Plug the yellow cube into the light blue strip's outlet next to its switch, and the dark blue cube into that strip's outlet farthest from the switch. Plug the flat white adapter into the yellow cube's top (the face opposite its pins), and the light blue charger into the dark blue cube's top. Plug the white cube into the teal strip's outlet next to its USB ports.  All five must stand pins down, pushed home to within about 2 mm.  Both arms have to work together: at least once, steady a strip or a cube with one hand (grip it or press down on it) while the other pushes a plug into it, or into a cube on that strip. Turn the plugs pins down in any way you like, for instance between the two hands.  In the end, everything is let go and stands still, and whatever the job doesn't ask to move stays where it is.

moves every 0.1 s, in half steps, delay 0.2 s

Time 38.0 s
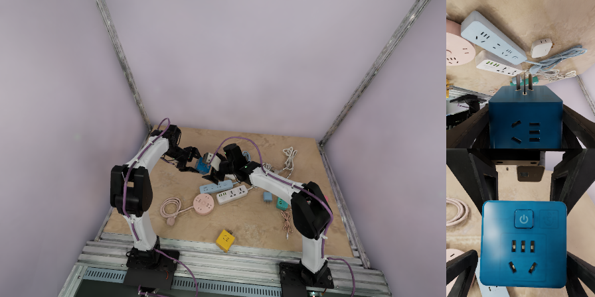C550 R487678367423556532523478595083 L481675369570571500524477594060

R487470509506504505500
R490478506504502504500
R496490503
hold
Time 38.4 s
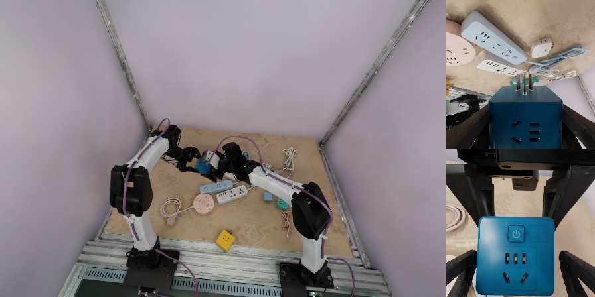C550 R485674369422553534524475594083 L481676369570572500524477594060

hold
hold
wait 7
R503502499498500499460
R503502499498500499460
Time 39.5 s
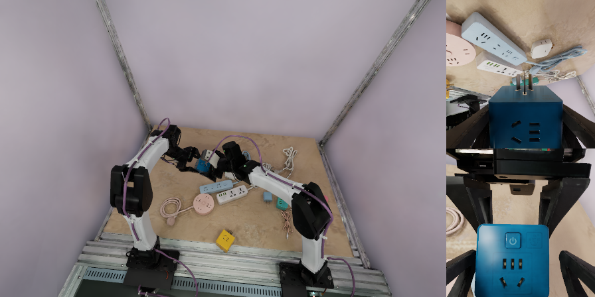C550 R485673369422552535525475593083 L481676369570572500524477594060

R503502499498500499460
R503502504500502500460
R503502504500502500460
R504500502500502500460
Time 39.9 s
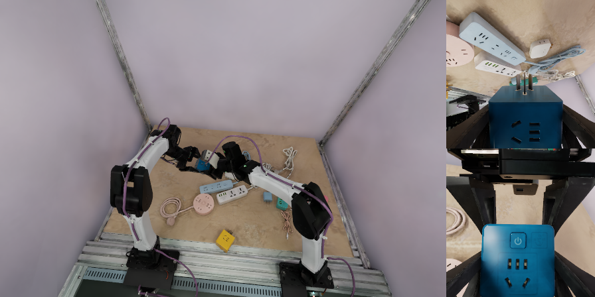C550 R484673369422552534524475594060 L481675369570572500524476594060

R503502504 L501500498500502500522
L501500498500502500522
L501500498500502500521
hold
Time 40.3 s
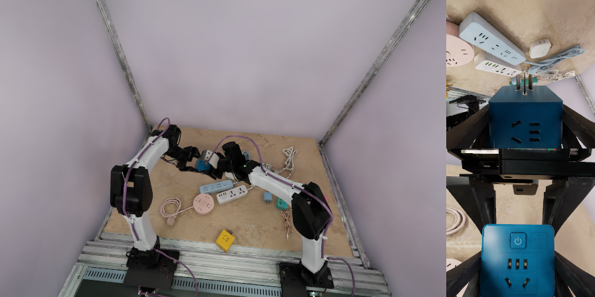C550 R485673369422552534525475594060 L481675369570572500524476594070

hold
R498496499
R498496499
L487492482493504501500
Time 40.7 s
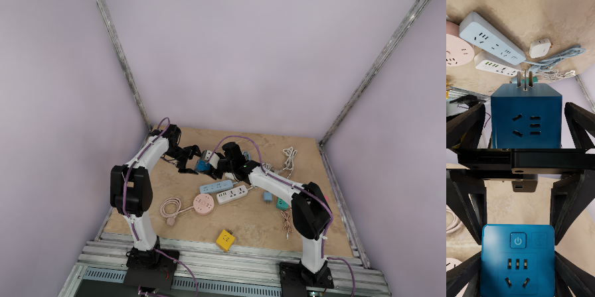C550 R485674369423553535525475594060 L481675369570572500524476594080

L475482465486508502500
R498496499 L451456473488506501500
R498496499 L433438487494500499500
R509522500477522493490 L436440502500496500500
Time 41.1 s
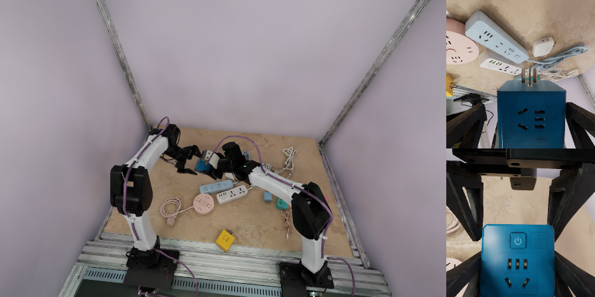C550 R485674369423553535525475594060 L480673368569572497527478594080

R522548500453544486490 L450452506503496499500
R527568496433572478490 L476476499
R521572486422590472490 L492494494
R518564473428606469490 L497502492
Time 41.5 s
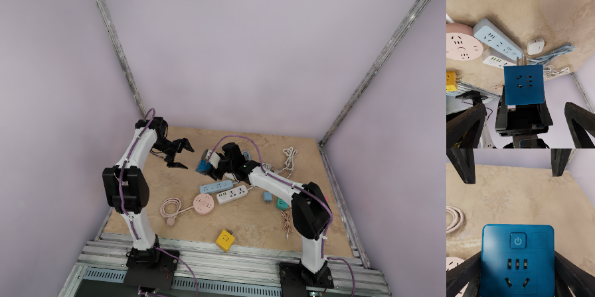C550 R487677369428558537535485593060 L470664370569572502524475594080

R523558462432616466490 L499502493
R533542456449620468490 L498502495
R539526457462620468490
R529518463481598475490
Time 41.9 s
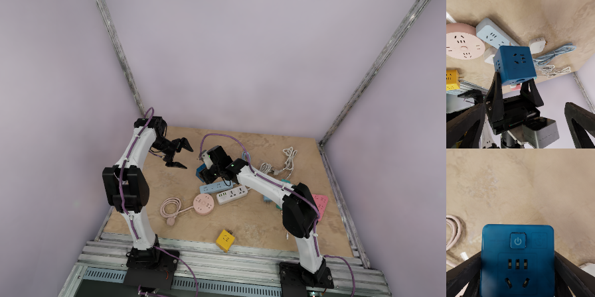C550 R485684365452578540570507571060 L470664369569572500525476594080

R513510470495576484490
R515528479500550487490
R517542488500530487490
R523544494501518485490
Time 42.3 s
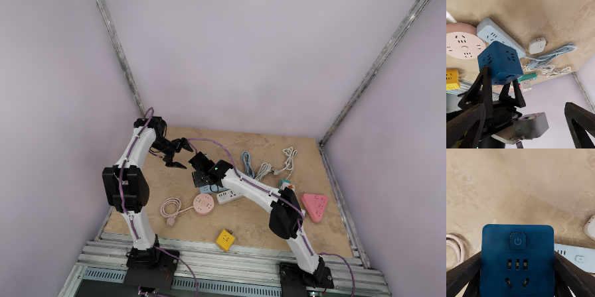C550 R484687360476585546593508535060 L469664369569572500525476594080

R530546495500512482490
R527538496500508482490
R520526496501506485490
R514516498504504488490
